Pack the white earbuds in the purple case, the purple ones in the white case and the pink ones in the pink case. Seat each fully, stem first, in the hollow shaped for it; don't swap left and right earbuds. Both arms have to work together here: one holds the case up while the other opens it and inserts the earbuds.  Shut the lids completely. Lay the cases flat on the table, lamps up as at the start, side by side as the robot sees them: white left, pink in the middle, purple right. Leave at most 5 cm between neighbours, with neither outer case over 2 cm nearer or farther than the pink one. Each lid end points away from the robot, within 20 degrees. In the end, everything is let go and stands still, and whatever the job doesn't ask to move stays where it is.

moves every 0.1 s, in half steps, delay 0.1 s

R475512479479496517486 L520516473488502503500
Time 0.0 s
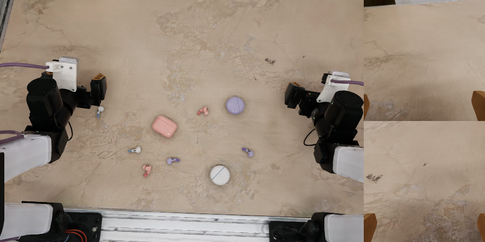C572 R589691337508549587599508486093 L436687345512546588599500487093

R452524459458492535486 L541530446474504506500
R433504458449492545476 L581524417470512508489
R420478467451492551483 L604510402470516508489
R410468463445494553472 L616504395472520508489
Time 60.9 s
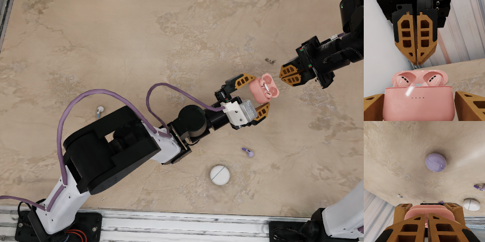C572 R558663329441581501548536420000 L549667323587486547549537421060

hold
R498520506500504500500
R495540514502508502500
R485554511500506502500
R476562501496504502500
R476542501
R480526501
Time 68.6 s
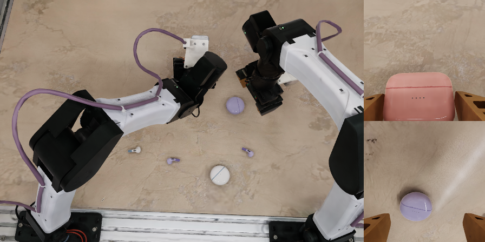C572 R547687326498600496542498409066 L512689356513558580599491491060

L436588468480492529500
L436582468480492529500
L438580468480492529500
L438580468480492529500
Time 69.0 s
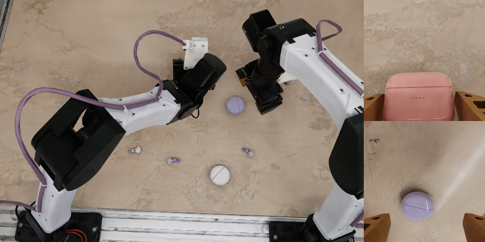C572 R547687326497600497542498409066 L512691356512558580599491491060

L438580466480492529500
L442574469480494527500
L454556475483496523500
L469534480487498517500
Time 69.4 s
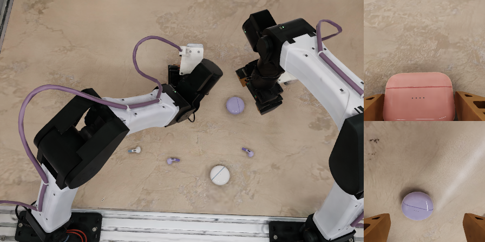C572 R547687326497600497542498409066 L508698354507562578600497494060

L481518483489498513500
L487514485491500511500
L491508488494500506500
L498504492
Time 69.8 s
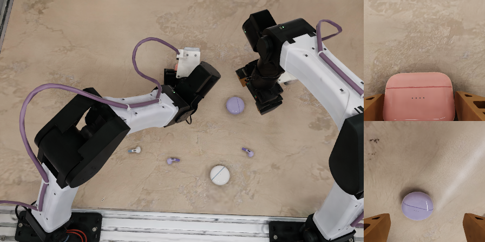C572 R547687326497600497542498409066 L505700352502565576600502496060

L500504494
L500504494
L500504494
L500502496
L500502496
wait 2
L500502498498500502523
L500502498498500502523
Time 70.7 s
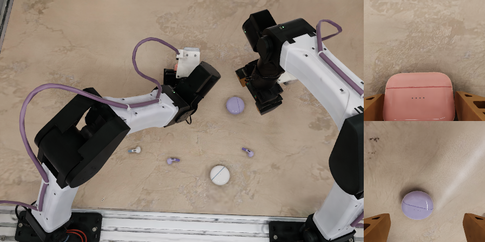C572 R547687326497600497543498410066 L504700352501565576600502496064

L502500498498502500515
L504502498
L506502498
L506502498
L506502498
L506502498
L504502498
L502504496496504500500
L502496494
L501490490
L499480484496504502500
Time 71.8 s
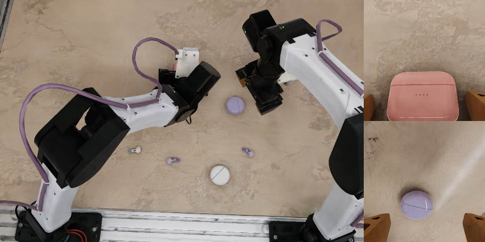C572 R547687326497600496543498410066 L503700352500565576600503498082

L497468482
L497450482
L501432482
L507420486506500498500
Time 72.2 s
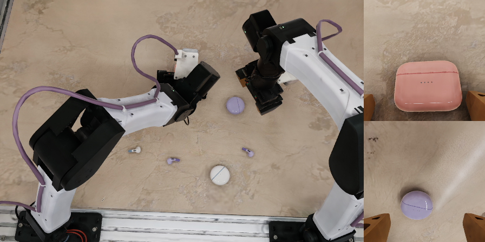C572 R547687326497600496543498410066 L502700349499570572600506495082

L514406491512498491500
L528398502515504487500
L541390512519510483500
R506500508504504496500 L532400534519522481500
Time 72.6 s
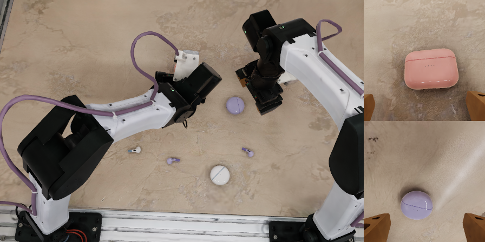C572 R547687326497600496543498410066 L501696345498572569599510493082

R513500513508508492500 L521412551517534481500
R495506510513504483500 L496426568517536483500
R478512507517500477500 L471440582519532483500
R466516506519498475500 L471446580521530485500
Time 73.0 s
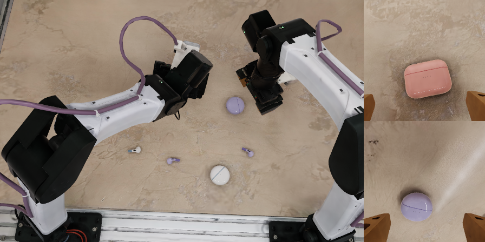C572 R547687326500600498543498410066 L500691348509574567597507479082

R470518508517498479500 L492442565523526483500
R483524511515502481500 L505434558525522483500
R493528512513504483500 L509430554527516482500
R490532509511504485500 L505430554527510482500
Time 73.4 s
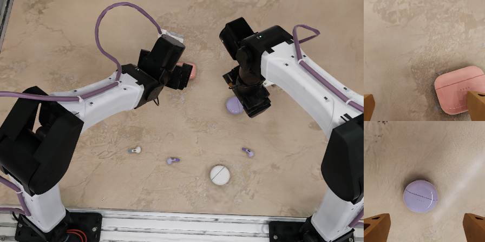C572 R541687325507600503547500412066 L493693355516576563595506469082

R488532509509502485500 L501432554527506482500
R490532509509502487500 L501434552527504482500
R493532510507502488500 L503434548525504485500
R497534510505504490500 L507436546525502485500
